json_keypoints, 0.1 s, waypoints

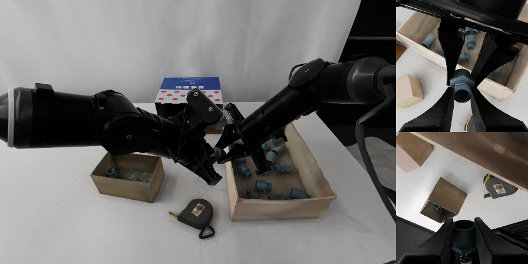R 286 -76 159, 3 65 -76, -89 -33 -32, 23. L 268 -47 177, 45 -54 -71, -84 -53 -12, 19. Camera -33 -29 482, 77 1 -63, 1 -100 -1
{"right": {"points": [282.7, -153.9, 249.8, 305.5, -68.4, 165.9, 267.4, -82.7, 152.0]}, "left": {"points": [213.9, 18.1, 262.5, 251.4, -57.5, 175.1, 283.8, -37.0, 179.8]}}

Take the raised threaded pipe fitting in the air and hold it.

{"right": {"points": [283.2, -154.3, 249.4, 315.2, -65.1, 169.2, 258.7, -86.2, 148.5]}, "left": {"points": [214.8, 18.0, 262.0, 260.2, -52.9, 176.0, 276.9, -42.3, 178.3]}}
